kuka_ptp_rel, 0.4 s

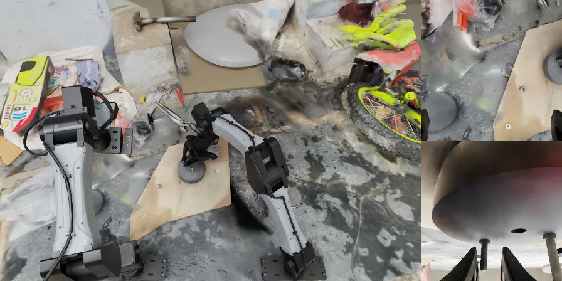R joints 33 138 118 -64 -38 101, 353 103 61, -26 56 -78, -91 -42 1, 20. L joints 12 75 95 -82 5 11, 272 292 301, 48 0 -88, 0 -100 0, 98. Camera -133 35 907, 57 -2 -82, 0 -100 3

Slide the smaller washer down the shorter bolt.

R: PTP_REL {A1 -0.89, A2 -4.17, A3 2.54, A4 -5.11, A5 3.15, A6 -5.45}
R: GRIP(21.5)
L: PTP_REL {A1 3.79, A2 -10.10, A3 -17.58, A4 7.73, A5 7.69, A6 10.49}
L: GRIP(87.9)
